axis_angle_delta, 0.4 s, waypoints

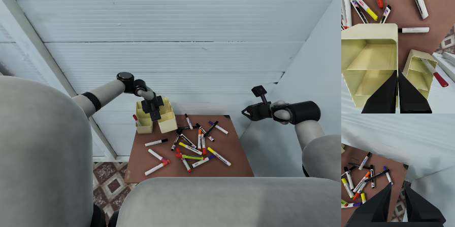R 514 -312 190, 67 23 -70, 33 -94 0, 29. L 538 137 146, 7 -14 -99, -26 96 -15, 2. Base. Camera 63 58 641, 70 0 -72, 0 -100 0

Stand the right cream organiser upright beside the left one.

right position: 0.0 0.0 0.0; rotation: -0.19 0.89 0.41 0.3; gripper: 3.0
left position: 3.5 0.8 -1.9; rotation: 0.54 -0.69 -0.49 12.9; gripper: 0.0
base: 0.0 0.0 0.0
